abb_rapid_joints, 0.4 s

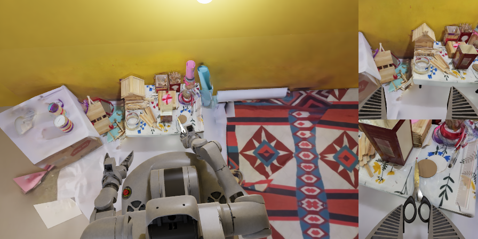R joints -57 -13 -18 -112 30 -70 -21, 457 -90 35, 48 16 -86, 26 -97 -3, 49. L joints 108 0 -10 -159 -5 51 -7, 338 261 218, 76 -3 -65, -2 -100 1, 119. Camera 33 -26 1411, 36 -2 -93, -10 -99 -1
T_ROB_R: MoveAbsJ [-57.3,-12.6,-18.3,-112.5,30.3,-69.6,-21.5], vmax, fine, tool0;
T_ROB_R: g_MoveTo 49.3;
T_ROB_L: MoveAbsJ [108.2,0.2,-9.8,-158.9,-4.5,50.9,-7.2], vmax, fine, tool0;
T_ROB_L: g_MoveTo 118.6;

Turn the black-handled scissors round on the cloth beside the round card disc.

T_ROB_R: MoveAbsJ [-40.2,-47.4,-37.4,-106.6,28.5,-52.9,16.6], vmax, fine, tool0;
T_ROB_R: g_MoveTo 44.1;
